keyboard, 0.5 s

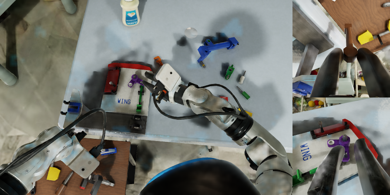R 4 593 272, -77 39 50, 54 -1 84, 22. L -190 580 95, -14 97 18, -67 4 -74, 17. Camera 661, 0 94 35, 100 0 0

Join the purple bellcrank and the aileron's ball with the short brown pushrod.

R> x1 L> d5 r63 w18 k2 q14 l19 x17
